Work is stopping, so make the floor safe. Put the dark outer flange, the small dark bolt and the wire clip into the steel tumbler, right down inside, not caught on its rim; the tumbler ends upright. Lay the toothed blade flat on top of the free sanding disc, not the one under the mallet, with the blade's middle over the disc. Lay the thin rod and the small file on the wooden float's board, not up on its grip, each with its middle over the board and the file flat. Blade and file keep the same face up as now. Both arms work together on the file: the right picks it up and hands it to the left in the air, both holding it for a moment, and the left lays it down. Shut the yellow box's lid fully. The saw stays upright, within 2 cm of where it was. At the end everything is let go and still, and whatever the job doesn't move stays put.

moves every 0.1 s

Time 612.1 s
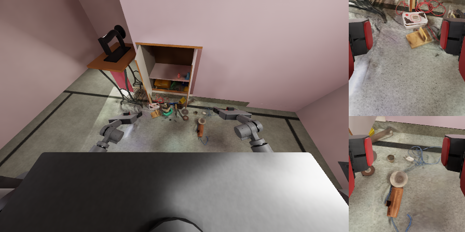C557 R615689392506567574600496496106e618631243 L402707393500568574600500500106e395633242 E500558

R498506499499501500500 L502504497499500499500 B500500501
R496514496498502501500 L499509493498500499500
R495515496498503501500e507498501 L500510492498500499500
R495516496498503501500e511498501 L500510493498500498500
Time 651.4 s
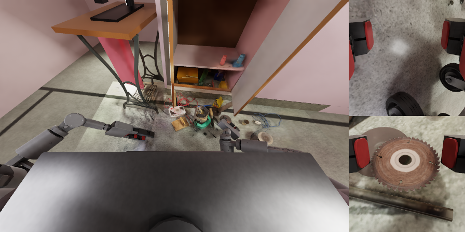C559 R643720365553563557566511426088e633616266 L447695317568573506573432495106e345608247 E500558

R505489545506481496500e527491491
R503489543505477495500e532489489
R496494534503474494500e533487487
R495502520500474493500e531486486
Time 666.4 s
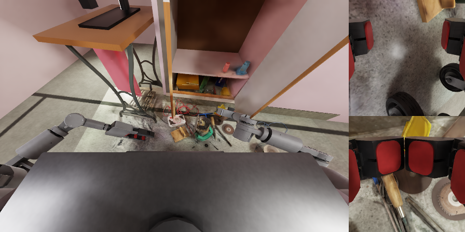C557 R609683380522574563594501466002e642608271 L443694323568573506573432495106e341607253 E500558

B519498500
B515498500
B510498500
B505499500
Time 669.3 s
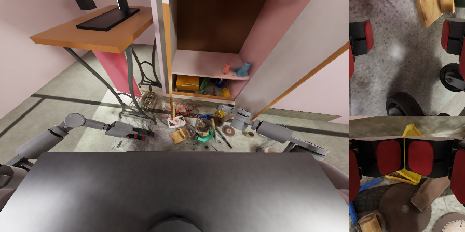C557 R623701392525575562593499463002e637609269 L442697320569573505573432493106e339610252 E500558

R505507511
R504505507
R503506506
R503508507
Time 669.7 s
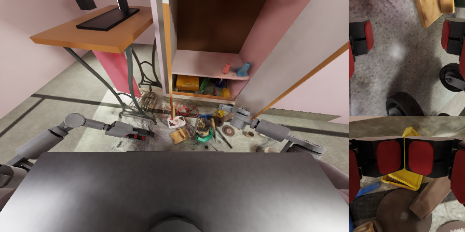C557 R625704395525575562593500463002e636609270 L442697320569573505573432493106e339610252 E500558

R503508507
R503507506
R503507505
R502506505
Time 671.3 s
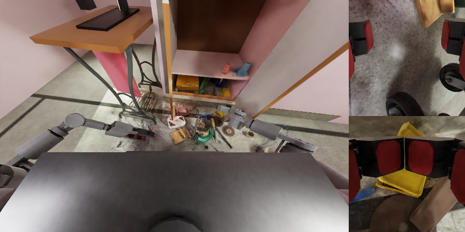C557 R627713400525575562593500463002e631610272 L442697320569573505573432493106e339610252 E500558

R499504500
R499505500
R499505500
R499504500
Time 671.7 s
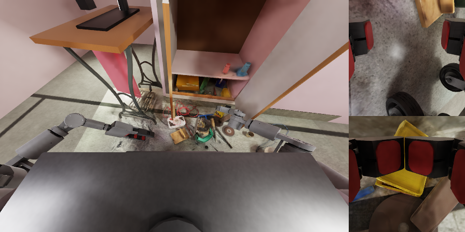C557 R627715400525575562593500463002e630611272 L442697320569573505573432493106e339610252 E500558

R499502500
hold
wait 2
R500502501
R500504501
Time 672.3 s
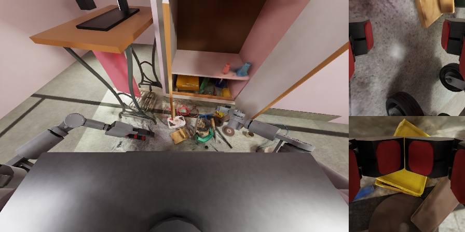C557 R627716400525575562593500463002e630611272 L442697320569573505573432493106e339610252 E500558

R499504501
R498504501
R498503501
R499503500
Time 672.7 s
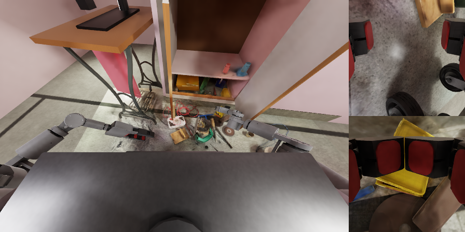C557 R626717400525575562593500463002e629611273 L442697320569573505573432493106e339610252 E500558

R499504501
R499504501
R498504501
R498503500
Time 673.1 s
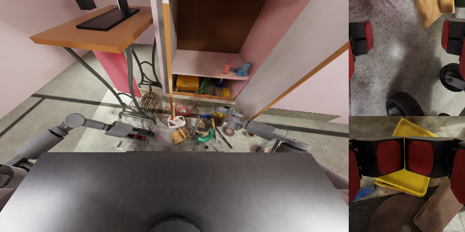C557 R626719400525575562593500463002e627612273 L442697320569573505573432493106e339610252 E500558

R499503500
R500504501
R499504501
R499504501
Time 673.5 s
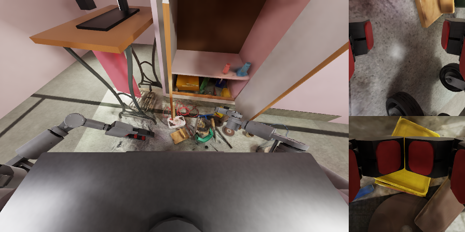C557 R626720401525575562593500463002e626612273 L442697320569573505573432493106e339610252 E500558

R498503501
R499503500
R499504500
R499504501
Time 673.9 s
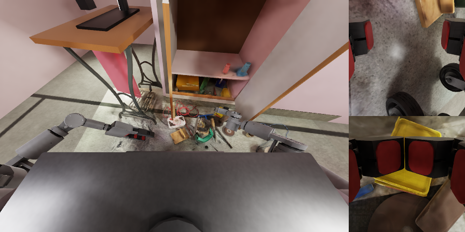C557 R625722401525575562593500463002e625613274 L442697320569573505573432493106e339610252 E500558

R499504501
R499504500
R499503500
R499504500
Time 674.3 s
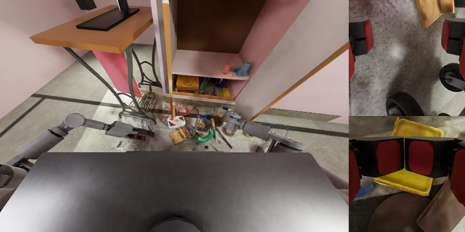C557 R625723401525575562593500463002e624613274 L442697320569573505573432493106e339610252 E500558

R500505501
R499504501
R499504500
R499504500
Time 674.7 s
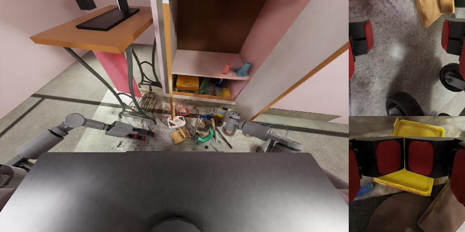C557 R625725401525574562593500463002e623613274 L442697320569573505573432493106e339610252 E500558

R499504500
R499504501
R500500500
R500500500
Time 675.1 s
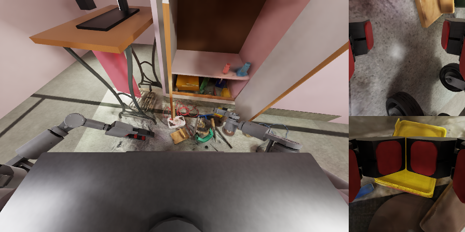C557 R624725402524574562593500464001e622614274 L442697320569573505573432493106e339610252 E500558

hold
hold
hold
R497481494
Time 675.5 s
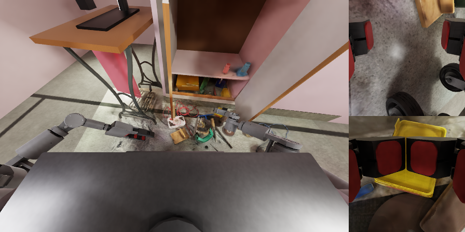C557 R624724401524574562593500464001e623613274 L442697320569573505573432493106e339610252 E500558

R494462487
R494460479
R494460475
R490463471
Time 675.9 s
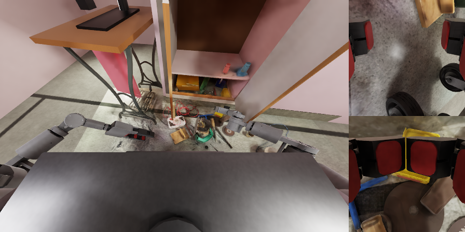C557 R618708392524575562593500464001e633612269 L442697320569573505573432493106e339610252 E500558

R489466469
R488467468
R486466469
R488466469
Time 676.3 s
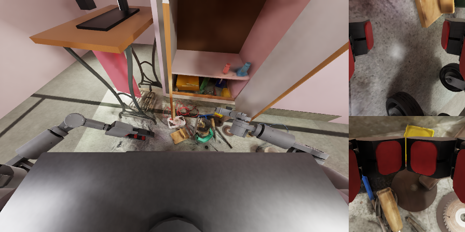C558 R612693379524575562593500464001e638611265 L442697320569573505573432493106e339610252 E500558

R490467469
R493481481
R499496495
hold
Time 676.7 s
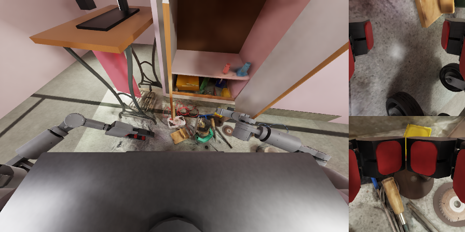C558 R609687373524575562593500464001e639611264 L442697320569573505573432493106e339610252 E500558

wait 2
B496499500
B491499500
B487499500
B483498500
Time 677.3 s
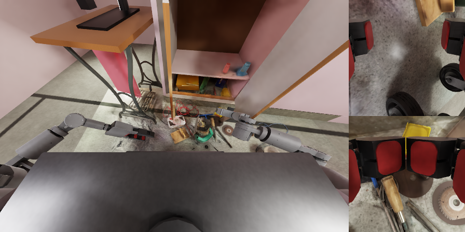C557 R610683378523575562594500465001e641607269 L444693323569573505573432494106e341606254 E500558

B481498500
B481498500
B481498500
B481498500
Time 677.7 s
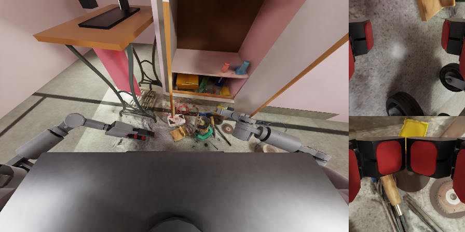C558 R610686375523575563594500466001e641611266 L444696318568573506573432494106e342609249 E500558

B481499500
B480499500
B480499500
B480498500
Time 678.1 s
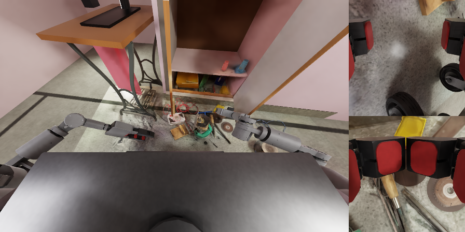C558 R613686376523575562594500465001e644611267 L447696321569573505573432494106e344609253 E500558

B480498500
B481498500
B481498500
B481499500
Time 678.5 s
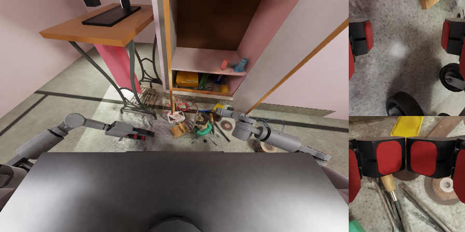C557 R610682378522575563594500467001e642607270 L444692320568573506573432495106e342605250 E500558

B481499500
B481499500
B480498501
B480498500
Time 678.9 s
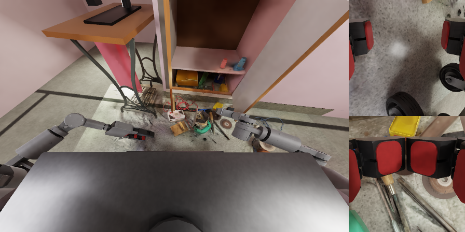C557 R611685377523575562594500466001e642610269 L445695321568573506573432494106e343608252 E500558

B480498500
B480498500
B481499500
B481499500
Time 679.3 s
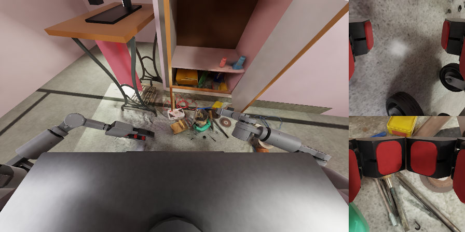C558 R612687373523575562594500465001e643612264 L445697318569573505573432494106e343611249 E500558

B481499500
B481498500
B481498500
B480498500
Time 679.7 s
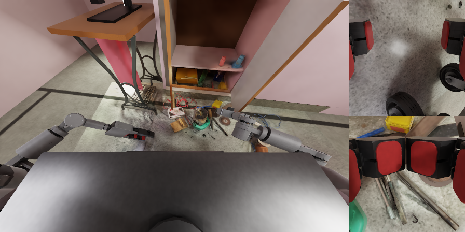C558 R613685376523575562594500465001e643610267 L446695320569573505573432494106e344609252 E500558

B485499500
B490499500
B495499500
hold
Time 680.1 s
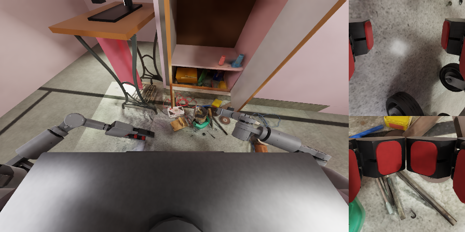C557 R610686383522575563594500467001e642611275 L444696325568573507573432495106e343609255 E500558

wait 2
R490498498501501503500e496504498
R466493494502503510500e485515494
R442486486503508519500e471527487
R430481476504514528500e457536477
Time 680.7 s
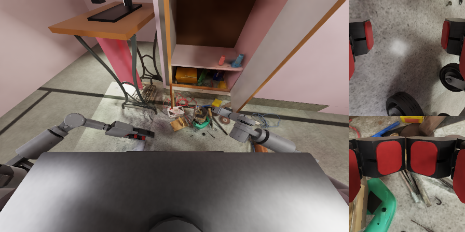C557 R594681379512576564589520459001e633618270 L444696325568573507573432495106e343609255 E500558

R438480467502520533500e449539466
R459486459498526534500e443535458
R478495454495529532500e442528456
R492504452493528528500e448519456
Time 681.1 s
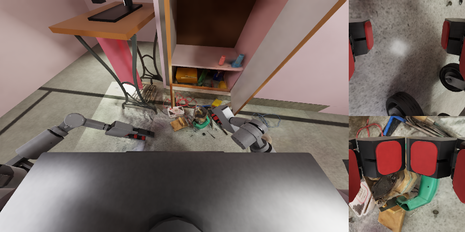C557 R579676362499580560549552431001e612631255 L444696325568573507573432495106e343609255 E500558

R505512454492525521500e458511462
R503510470494516512500e474505477
R502505487497506505500e490501491
R500501498
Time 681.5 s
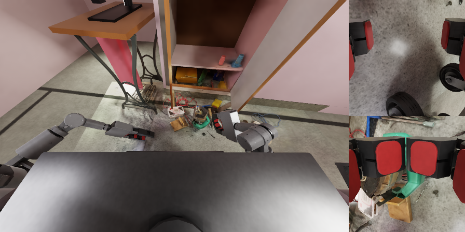C557 R581679351498584554526552419001e602634246 L444696325568573507573432495106e343609255 E500558

hold
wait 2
Re500500499
R497500502501501501500e501500500
R494499504501502502500e502500501
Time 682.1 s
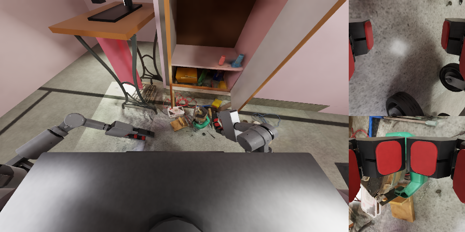C557 R580679352497584555524554419001e602634245 L444696325568573507573432495106e343609255 E500558

R491499505501502503500e502500503
R489499506501503505500e503500503
R486499509501504506500e503500505
R483499510501504507500e504499506
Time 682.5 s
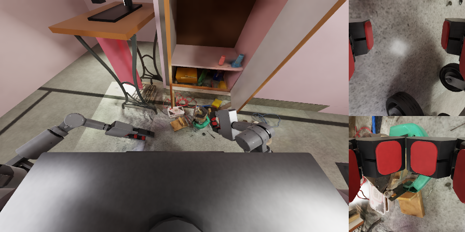C557 R576679355494583556518556419001e603633246 L444696325568573507573432495106e343609255 E500558

R480498510501505508500e505499506
R479498510501506509500e505499506
R476499510501506510500e506499506
R474500510500506511500e507499508
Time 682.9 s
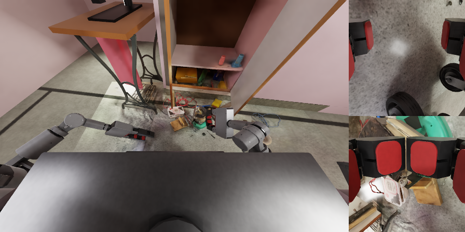C557 R565678359487581558501558419001e606633249 L444696325568573507573432495106e343609255 E500558

R473501509499507511500e507498509
R472501508499508512500e507498509
R471501507498509513500e508498508
R470502507497509514500e508498509
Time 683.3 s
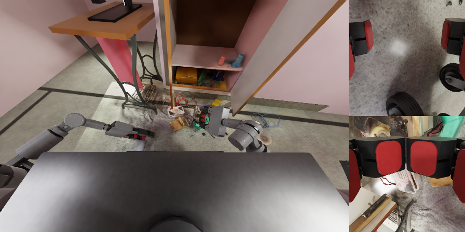C557 R553678363479579558480554418001e609632253 L444696325568573507573432495106e343609255 E500558

R469503505497509515500e509497508
R470504503496510515500e509497507
R470506501494510516500e509497509
R471507500493510516500e509496509
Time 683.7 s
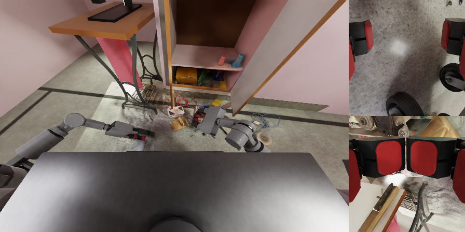C557 R542680364470577556459543419001e612631256 L444696325568573507573432495106e343609255 E500558

R472508499492511516500e509496510
R473508498492512516500e509496510
R474510497491513515500e509495510
R476511496489513515500e508495511
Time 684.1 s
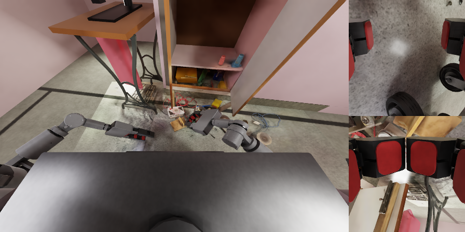C557 R530684363462576553437521425001e616629260 L444696325568573507573432495106e343609255 E500558

R479511495488513516500e509495509
R480511494488514515500e510495508
R482512494488514514500e509495509
R484512494487514515500e509495508
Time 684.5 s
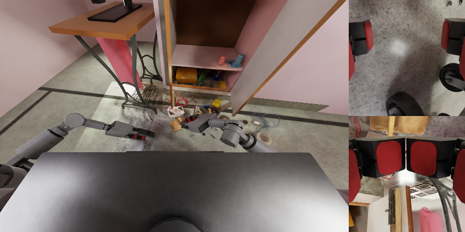C557 R521689360454576547420488441001e620626265 L444696325568573507573432495106e343609255 E500558

R487512495486515514500e509495508
R489513495486515513500e509494509
R490512495487515513500e509494507
R493513496486516512500e509494507
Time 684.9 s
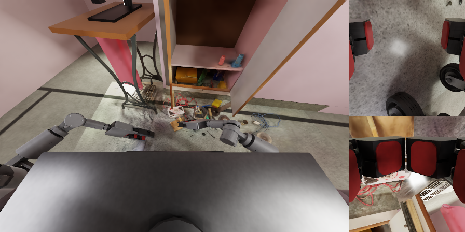C557 R516694358450575542414465462001e624624268 L444696325568573507573432495106e343609255 E500558

R494512496486515512500e507494507
R495511497487515511500e508495506
R497511498487515510500e507494507
R499510499487514510500e506495506
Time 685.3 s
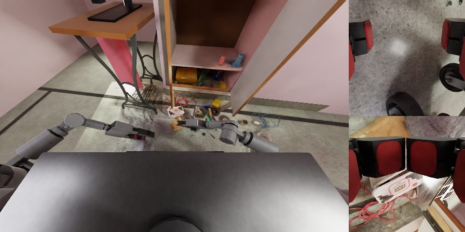C557 R514700356447575538417444494001e627621271 L444696325568573507573432495106e343609255 E500558

R500509499488514509500e506495505
R500508499488513508500e506495505
R501508500489512508500e505495505
R502507501490512507500e506496503
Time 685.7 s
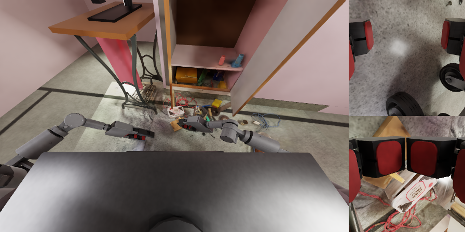C557 R515703356445575536426436520001e629619273 L444696325568573507573432495106e343609255 E500558

R502506502491511506500e504496503
R502506501492510506500e504497503
R502505502493508505500e504497502
R502504501495507504500e503498502
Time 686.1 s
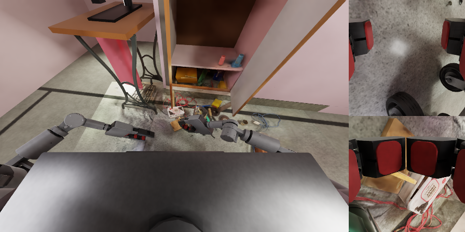C557 R516706357444575535434434536001e631618274 L444696325568573507573432495106e343609255 E500558

R501502501496506503500e503498501
R501502501497504502500e501499502
Re501499501
Re500500500
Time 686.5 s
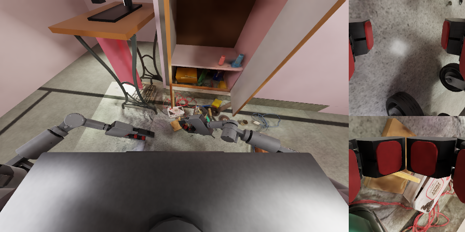C557 R516706357444575535439433543001e632617274 L444696325568573507573432495106e343609255 E500558

hold
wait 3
R501503500500500500540
R500505500500500500540
R499505501500500500540
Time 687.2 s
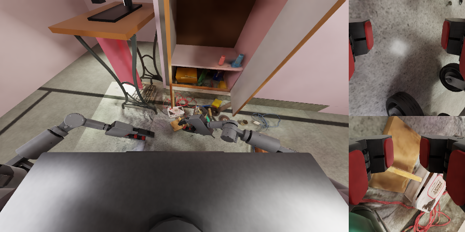C557 R517707358444575536439434543041e632618274 L444696325568573507573432495106e343609255 E500558

R500505501500500500540
R500504500500500500540
R500505499500500500534
R500504500500500500540
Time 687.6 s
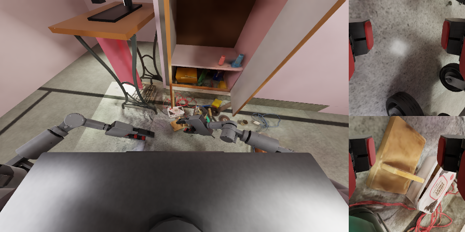C557 R517709357444575536439434543103e631618274 L444696325568573507573432495106e343609255 E500558

R500504500500500500510
R499504500
R499504500
R500504499
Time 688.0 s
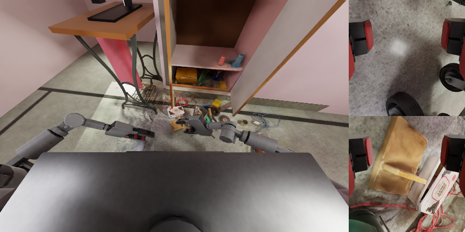C557 R516711358444575536439434543106e631618274 L444696325568573507573432495106e343609255 E500558

R500504500
R500504500
R500504500
R499504500
